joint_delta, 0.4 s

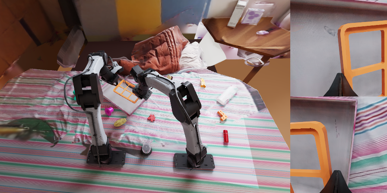R joints 39 120 98 -55 -4 72, 344 67 77, 12 19 -97, -53 -82 -23, 0. L joints 7 124 107 -70 19 39, 432 227 93, 8 -32 -94, -54 -81 23, 0. Camera -160 4 842, 56 4 -83, 4 -100 -2

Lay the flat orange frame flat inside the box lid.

R537608585559503561500 L539587528520545599500
